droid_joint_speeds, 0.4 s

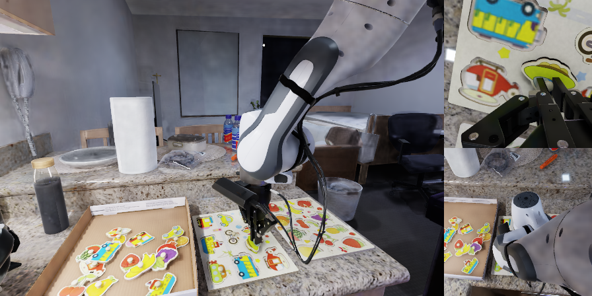R joints 18 5 -3 -146 1 149 98, 430 109 29, -2 -1 -100, 99 12 -2, 12. Camera 10 421 413, 87 -43 -25, -44 -90 0

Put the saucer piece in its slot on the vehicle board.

[-0.01, 0.05, 0.00, 0.02, 0.03, 0.00, -0.03, 1.00]
